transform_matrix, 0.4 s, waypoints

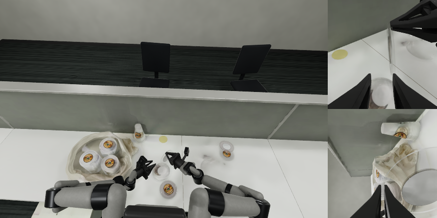R 408 -29 252, 66 72 -23, -8 -24 -97, 4. L 352 58 222, 68 -68 -27, -69 -72 9, 28. Camera -101 -22 1197, 69 3 -72, 6 -100 2
right matrix: 0.750 -0.078 0.656 0.408 -0.653 -0.244 0.717 -0.029 0.104 -0.967 -0.234 0.252; gripper: 0.004
left matrix: 0.259 -0.689 0.676 0.352 -0.124 -0.718 -0.684 0.058 0.958 0.094 -0.272 0.222; gripper: 0.028

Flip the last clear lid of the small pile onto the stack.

right matrix: 0.724 -0.144 0.674 0.416 -0.689 -0.197 0.698 -0.022 0.033 -0.970 -0.242 0.260; gripper: 0.000
left matrix: 0.306 -0.656 0.689 0.358 -0.063 -0.737 -0.674 0.043 0.950 0.163 -0.267 0.221; gripper: 0.029
